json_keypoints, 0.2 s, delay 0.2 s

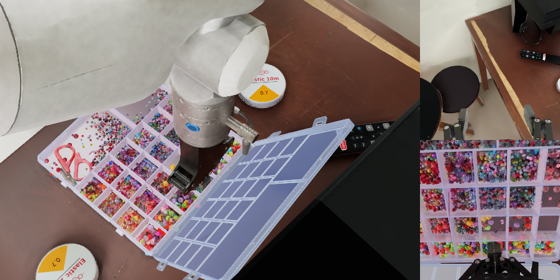R 336 -13 19, 0 -5 -100, -6 100 -5, 0. L 255 441 285, 75 -29 -59, -37 -93 -1, 71. Camera 491 -169 555, -30 34 -89, 74 67 0
{"right": {"points": [336.4, -7.1, 139.2, 337.0, -22.5, 19.8, 335.9, -2.5, 18.9]}, "left": {"points": [164.8, 476.2, 355.8, 238.6, 399.0, 284.8, 272.0, 483.3, 285.8]}}

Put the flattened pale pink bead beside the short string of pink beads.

{"right": {"points": [337.0, -8.5, 142.2, 337.5, -24.0, 22.8, 336.3, -4.1, 21.9]}}
